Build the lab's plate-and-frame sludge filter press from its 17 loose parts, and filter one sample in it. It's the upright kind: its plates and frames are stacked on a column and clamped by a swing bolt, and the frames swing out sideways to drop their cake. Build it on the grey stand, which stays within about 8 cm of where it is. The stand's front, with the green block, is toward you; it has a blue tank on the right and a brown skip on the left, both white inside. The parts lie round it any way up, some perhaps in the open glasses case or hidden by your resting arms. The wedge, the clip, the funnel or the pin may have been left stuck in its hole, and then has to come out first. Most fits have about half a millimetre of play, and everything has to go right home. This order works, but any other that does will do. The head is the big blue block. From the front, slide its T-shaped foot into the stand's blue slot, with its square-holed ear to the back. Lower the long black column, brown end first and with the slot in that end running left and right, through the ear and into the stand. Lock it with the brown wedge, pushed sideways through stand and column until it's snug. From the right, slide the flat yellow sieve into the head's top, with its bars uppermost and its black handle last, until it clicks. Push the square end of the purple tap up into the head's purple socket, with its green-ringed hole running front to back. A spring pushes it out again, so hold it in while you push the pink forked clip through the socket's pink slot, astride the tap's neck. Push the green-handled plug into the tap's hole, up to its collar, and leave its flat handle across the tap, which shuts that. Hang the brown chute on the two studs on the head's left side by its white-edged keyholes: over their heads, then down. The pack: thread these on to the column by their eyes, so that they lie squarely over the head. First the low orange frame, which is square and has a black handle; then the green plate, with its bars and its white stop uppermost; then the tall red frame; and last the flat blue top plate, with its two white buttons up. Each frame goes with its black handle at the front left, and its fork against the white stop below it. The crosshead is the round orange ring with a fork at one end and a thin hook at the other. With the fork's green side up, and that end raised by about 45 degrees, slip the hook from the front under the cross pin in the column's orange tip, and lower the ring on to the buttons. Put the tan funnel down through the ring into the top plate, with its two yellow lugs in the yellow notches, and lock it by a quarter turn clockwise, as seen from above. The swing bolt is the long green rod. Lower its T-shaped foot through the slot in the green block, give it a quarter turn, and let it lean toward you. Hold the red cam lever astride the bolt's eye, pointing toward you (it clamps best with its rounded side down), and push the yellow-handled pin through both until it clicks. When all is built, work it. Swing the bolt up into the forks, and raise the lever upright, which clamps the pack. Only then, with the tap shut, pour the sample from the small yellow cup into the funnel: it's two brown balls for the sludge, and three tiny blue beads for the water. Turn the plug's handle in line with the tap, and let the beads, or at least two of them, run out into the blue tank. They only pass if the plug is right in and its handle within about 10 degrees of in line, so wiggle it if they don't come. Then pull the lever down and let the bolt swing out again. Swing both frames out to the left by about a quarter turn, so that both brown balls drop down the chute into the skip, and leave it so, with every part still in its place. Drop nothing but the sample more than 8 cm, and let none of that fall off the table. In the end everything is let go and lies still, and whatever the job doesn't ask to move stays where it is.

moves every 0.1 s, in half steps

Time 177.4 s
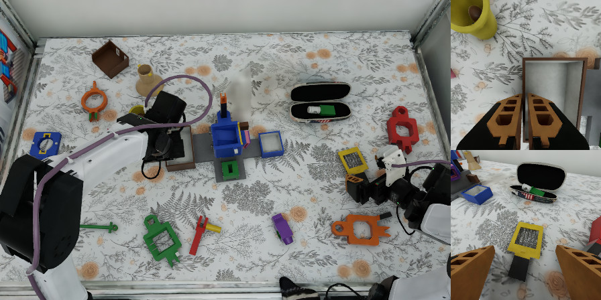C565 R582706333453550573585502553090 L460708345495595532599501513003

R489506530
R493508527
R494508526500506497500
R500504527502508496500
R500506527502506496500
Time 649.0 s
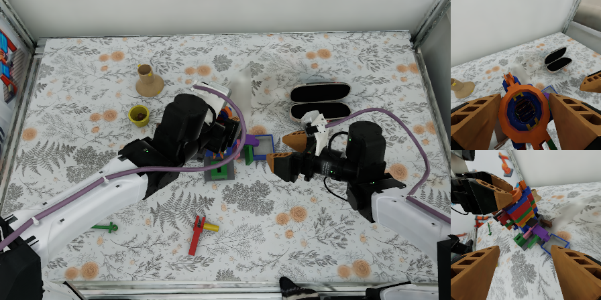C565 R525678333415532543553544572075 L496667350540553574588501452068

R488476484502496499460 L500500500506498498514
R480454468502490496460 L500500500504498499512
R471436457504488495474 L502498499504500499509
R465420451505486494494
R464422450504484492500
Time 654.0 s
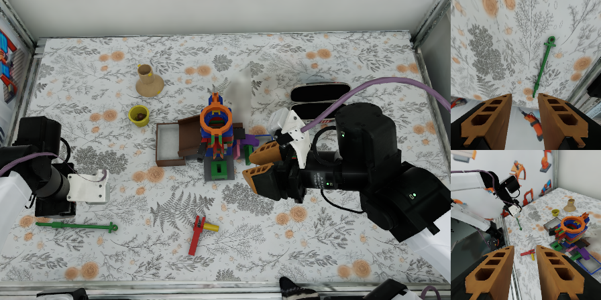C565 R507637305411540521535533588031 L414686307487599509510510401035

L453528458484518519500
L463526462487516517500
L471522469489514513500
L473526465487510512500
L475522469487508509500
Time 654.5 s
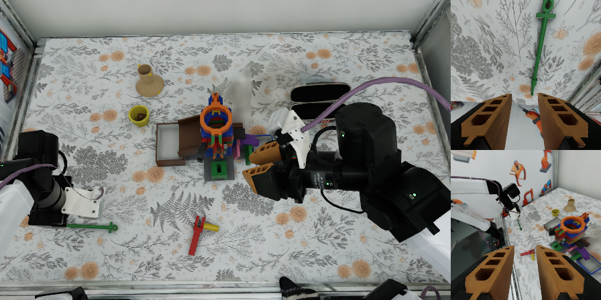C565 R507637305411540521535533588031 L406694303478597506500506400035

L479518471489506508500
L483516470487506507500
L487514468487506507500
L487514468486504505500
L487514468486502505500
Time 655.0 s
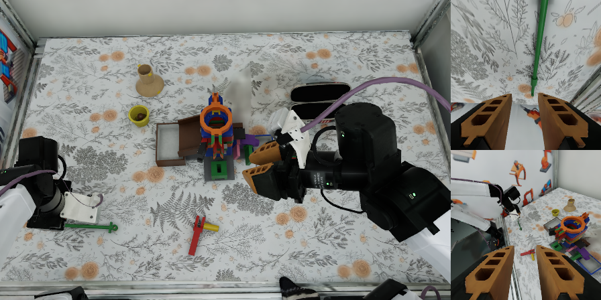C565 R507637305411540521535533588031 L403698302473596506496505400035

L487514468486502505500
L492510469487502502500
L495508469486502500500
L498504470486500500500
L500502468486500500500
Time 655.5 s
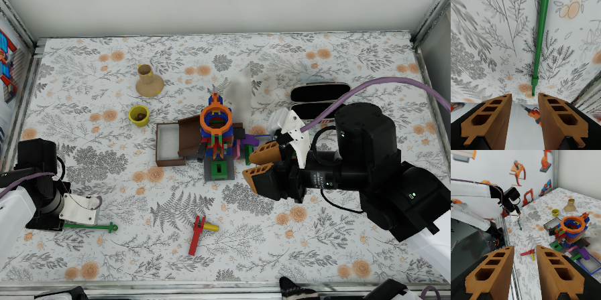C565 R507637305411540521535533588031 L402699302471596507494506400035

L500504466484500499500
L501504467484500499500
L501504467484500499500
L502504469486500498500
L503504470487500499500
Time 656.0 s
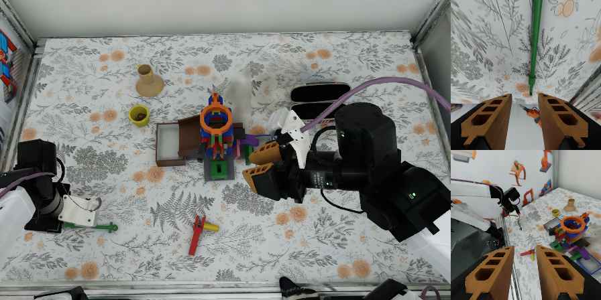C565 R507637305411540521535533587031 L401699301471596505494503400035

L504502478489500498500
L502500486494500499500
L503498493
hold
hold
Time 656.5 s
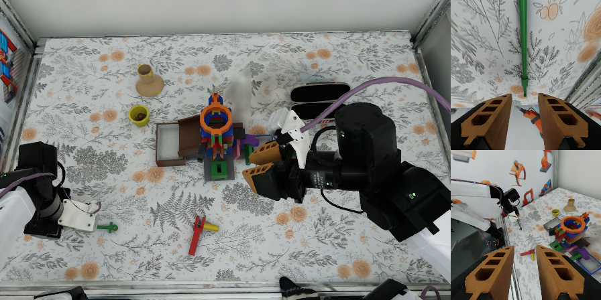C565 R507637305411540521535533588031 L402700298471596500494499400035

hold
hold
hold
hold
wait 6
L495518503
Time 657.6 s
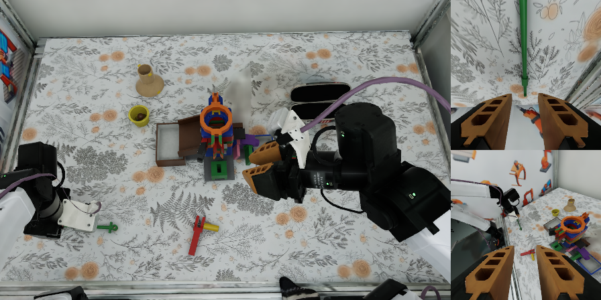C565 R507637305411540521535533588031 L402699298471596501494499400035

L490532507498498501500
L491530509
L487532517
L486532518
L486530518
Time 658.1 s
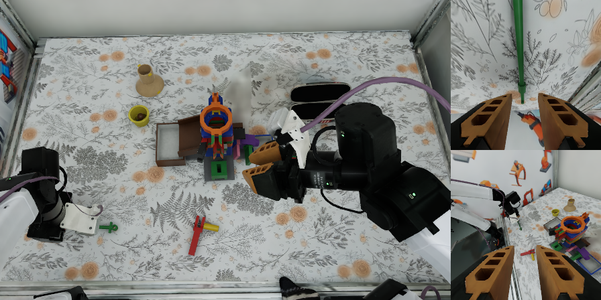C565 R507637305411540521535533588031 L401704297472596499495497400035

L487528517
L488524518
L487526517
L489522515
L489522515
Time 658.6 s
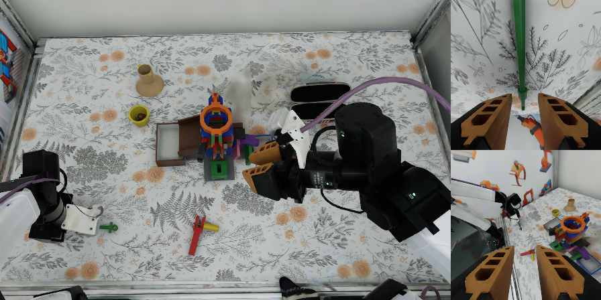C565 R507637305411540521535533588031 L400708297471596499496498400035

L490522514
L489524513
L491518511
L492512513
L494510512
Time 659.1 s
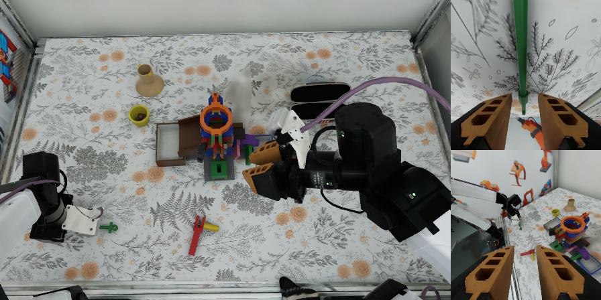C565 R507637305411540521535533588031 L399710298471596500496498400035

L495508511
L495508511
L496508508
L496508508
L497504507
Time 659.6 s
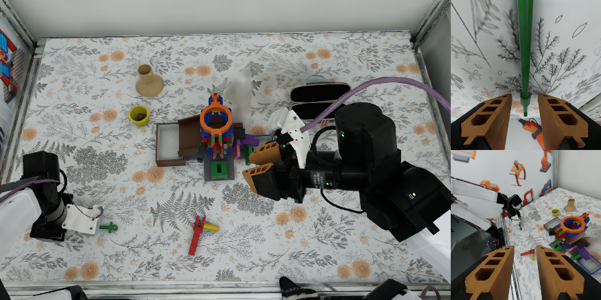C565 R507637305411540521535533588031 L398711298471596500495498400035

L498502504
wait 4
L500500497
L498500494
L498500494
L499500496
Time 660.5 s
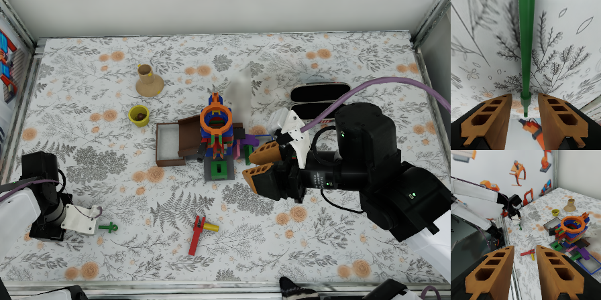C565 R507637305411540521535533588031 L398711298471596500495498400035

hold
hold
L502500499501500502470
L502500499501500502470
L500498500501500502487
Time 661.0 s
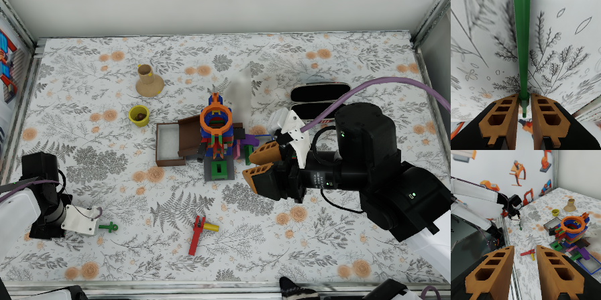C565 R507637305411540521535533588031 L398712298471596500495498400013

L500498500501500502492
L500498500501500502492
L500498500501500502492
L499482498
L497468500
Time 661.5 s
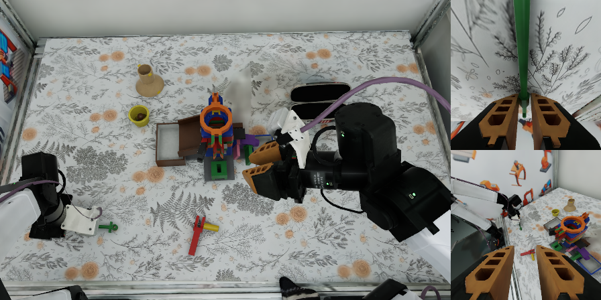C565 R507637305411540521535533588031 L398711298471596500495499400013

L499444498
L499426498
L498436501
L500456497
L502480489493500497490
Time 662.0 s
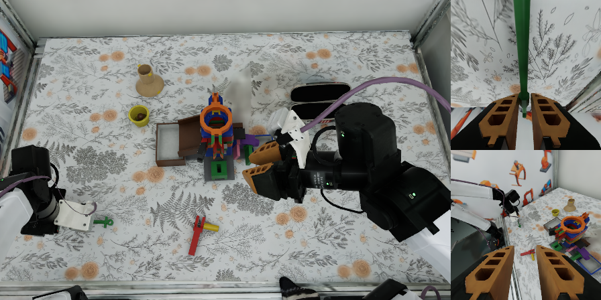C565 R507637305411540521535533588031 L397703299470595502495501400013

L501484492493500497490
L500484497
L501484502
L500486503
L500492500
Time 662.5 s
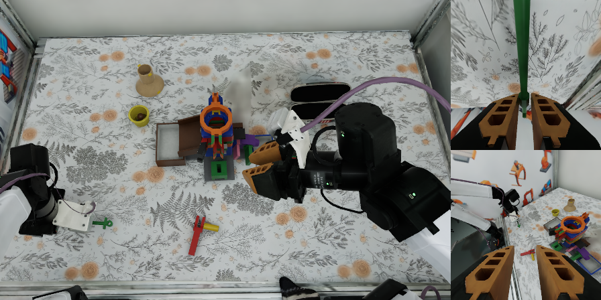C565 R507637305411540521535533588031 L397702298470596500495499400013

L502496499
hold
hold
L500498503
L500498503
hold
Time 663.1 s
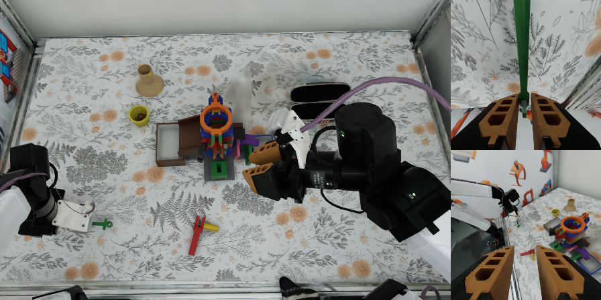C565 R507637305411540521535533588030 L398702298471596499495498400013

hold
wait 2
R483508504 L527486507513496493490
R466516507 L554472513524494485490
R467516509 L553474512524492485490
R481514511 L565474508526490479490
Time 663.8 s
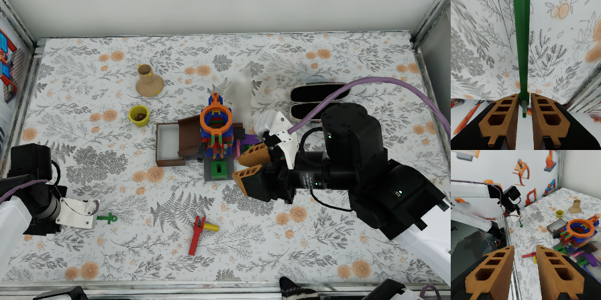C565 R502638305410540518532533589030 L402696300472596511496510401013

R498510514502508499500 L573476506526486474490
R501510512500508497500 L565482505520490476490
R501512509500506497500 L571480503523488474490
R503514508498506497500 L575478505526486471490
R502514506 L566484507521488475490
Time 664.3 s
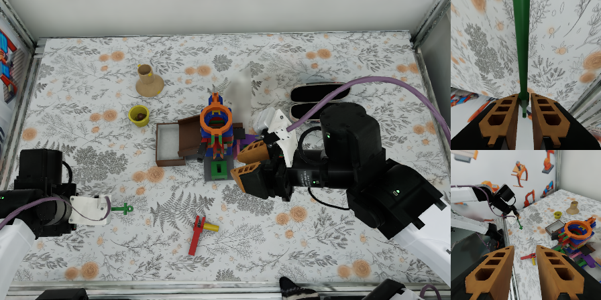C565 R502638306410539520533532588030 L413691302481595525500525403013

R502512503 L569482507525486473490
R501508502 L575482508525484470490
L565486508521488475490
L567482508525486473490
L570482512526484471490
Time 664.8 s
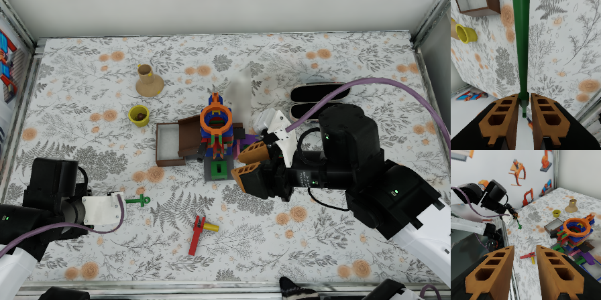C565 R502639306411540521535533587030 L424684303491591540508541409013

L561488513521486475490
L560482519527482473490
L564478528532480472490
L557480528531484478490
L559470534536480474490
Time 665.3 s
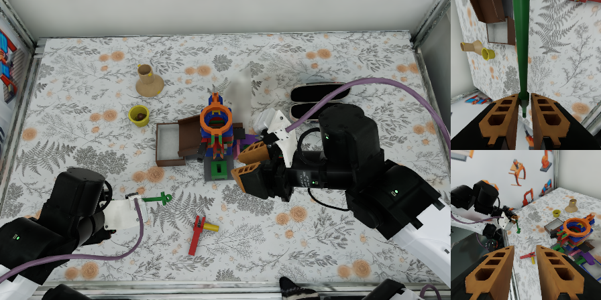C565 R502639306411540521535533587030 L438679303503586552514551415013

L561466537540476474490
L554470535535480477490
L560464539537478473490
L562458542542474470490
L552464539537478473490
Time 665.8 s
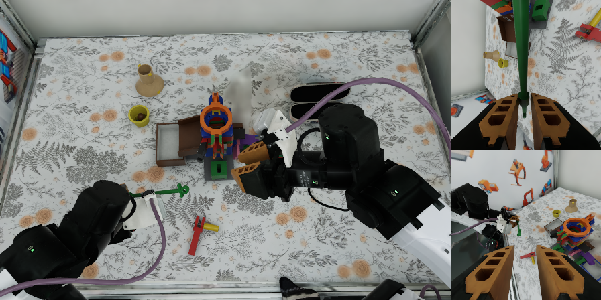C565 R502639306411540521535533587030 L450673305509574567525563426013

L555464539537478473490
L551466540536476474490
L554466538536478474490
L543472533530482476490
L533474533527480476490
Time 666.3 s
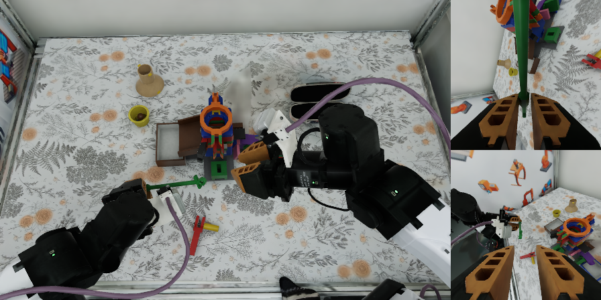C565 R502639306411540521535533587030 L459668308511563577534570438013

L531476530525482477490
L535476524524486478490
L532480524523488481490
L528482522522488482490
L527484520520488483490
